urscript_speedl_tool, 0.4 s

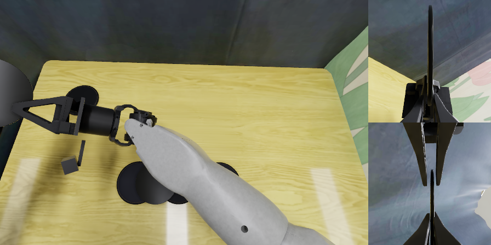R -276 285 150, -87 -50 -3, 48 -82 -33, 4. L -310 281 110, 53 -6 85, 47 -82 -35, 11. Camera 547, 0 92 40, 100 0 0

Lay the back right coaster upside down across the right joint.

speedl(in_tool([-0.018, 0.000, -0.004, 0.00, 0.00, -0.01]), a=5) # right
rq_move(255) # right
speedl(in_tool([-0.001, 0.001, 0.001, 0.01, 0.00, 0.02]), a=5) # left
rq_move(146) # left
